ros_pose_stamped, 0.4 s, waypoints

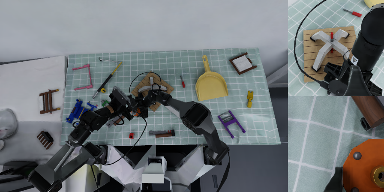R 241 96 24, -13 48 -87, 97 25 -1, 72. L 226 96 270, 51 -58 -64, -75 -66 0, 37. Camera 0 -11 1062, 30 6 -95, 1 -100 -6
right_pose: {position: {x: 0.2413, y: 0.0959, z: 0.0242}, orientation: {x: -0.594, y: -0.762, z: -0.153, w: 0.205}}
right_gripper: {position: 0.0719}
left_pose: {position: {x: 0.2258, y: 0.0960, z: 0.2703}, orientation: {x: 0.824, y: -0.374, z: 0.388, w: 0.173}}
left_gripper: {position: 0.0373}

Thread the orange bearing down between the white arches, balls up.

right_pose: {position: {x: 0.2594, y: 0.0652, z: 0.0936}, orientation: {x: -0.597, y: -0.761, z: -0.148, w: 0.207}}
right_gripper: {position: 0.0305}
left_pose: {position: {x: 0.2258, y: 0.0959, z: 0.2703}, orientation: {x: 0.824, y: -0.374, z: 0.388, w: 0.174}}
left_gripper: {position: 0.0374}
